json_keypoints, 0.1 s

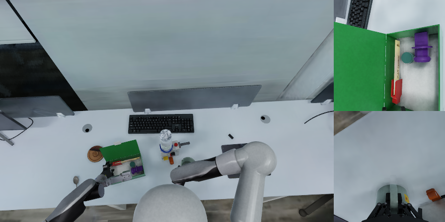R 314 -89 57, 23 -12 -97, 47 88 0, 12. L 360 322 106, 62 -7 -78, -78 -22 -59, 27. Camera 55 -5 1252, 50 0 -87, -4 -100 -2
{"right": {"points": [286.7, -74.9, 172.6, 306.9, -103.7, 56.8, 322.1, -75.1, 56.8]}, "left": {"points": [285.6, 330.2, 200.3, 341.4, 316.9, 92.3, 377.9, 327.5, 120.2]}}

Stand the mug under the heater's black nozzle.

{"right": {"points": [286.8, -74.9, 172.7, 309.8, -98.2, 56.8, 319.2, -80.6, 56.8]}, "left": {"points": [285.5, 331.1, 201.4, 341.2, 317.8, 93.2, 378.5, 328.7, 121.9]}}
